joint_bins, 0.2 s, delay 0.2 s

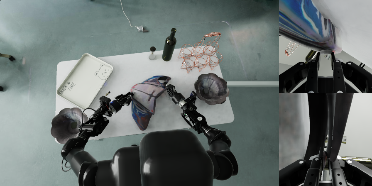R joints 18 -11 44 55 -52 5 23, 480 -147 66, 86 47 -20, 19 6 98, 10. L joints -23 21 -34 -65 99 2 -24, 425 93 75, 62 -73 -29, 47 65 -60, 26. Camera 74 49 1166, 31 -1 -95, -8 -100 -1

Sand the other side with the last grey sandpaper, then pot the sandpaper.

128 128 128 128 128 128 128 0 126 130 129 126 132 127 126 0
